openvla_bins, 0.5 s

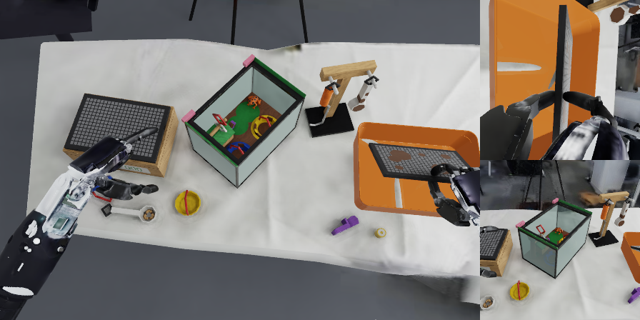R 378 32 718, -24 -35 90, 2 -93 -36, 5, tips 20 8 146, 12 43 143, 0 30 93, -13 21 91, -33 33 92. L -164 -6 697, 90 -7 44, 4 -97 -25, 94, tips 17 -30 146, 27 88 135, 28 31 78, 40 30 74, 52 31 72. Camera 770, 0 -37 -93

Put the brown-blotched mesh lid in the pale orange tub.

128 129 130 128 129 128 105 128 122 129 128 135 131 128 128 128 128 128 128 128 128 128 128 128 128 128 128 128 255 128 128 128 128 128 128 128 128 128 128 128 128 128 128 128
